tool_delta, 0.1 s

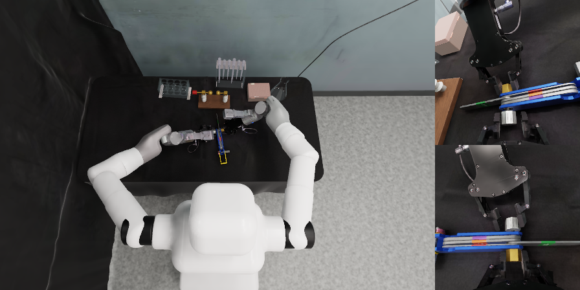R 51 1223 506, -71 70 -10, -14 1 99, 21. L -12 1222 491, 72 59 36, 13 40 -91, 32. Camera 1245, 1 94 33, 100 -1 0

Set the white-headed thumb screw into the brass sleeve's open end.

R500500500500500500479 L501494500491500489501
